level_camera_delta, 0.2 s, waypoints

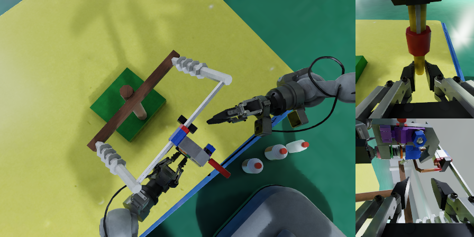R 87 630 121, -92 -26 -29, 25 -97 8, 40. L 23 859 53, 59 43 68, 76 -4 -64, 16. Camera 957, 0 98 19, 100 0 0

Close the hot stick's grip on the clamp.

R500500500500500500501 L496504501499500500484
